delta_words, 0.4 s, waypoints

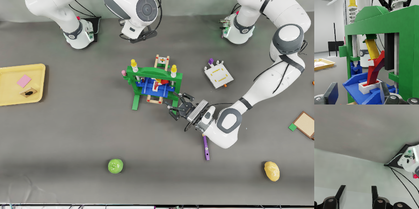R -148 707 663, -29 74 60, -92 -5 -38, 36. L 31 871 327, -77 -1 64, 64 0 77, 60. Camera 1061, -4 95 32, 100 4 0

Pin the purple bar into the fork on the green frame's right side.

R left 26 down 1 near 9 tipaway 3 cw 31 tipright 10 open 1 L right 0 tipaway 0 open 1
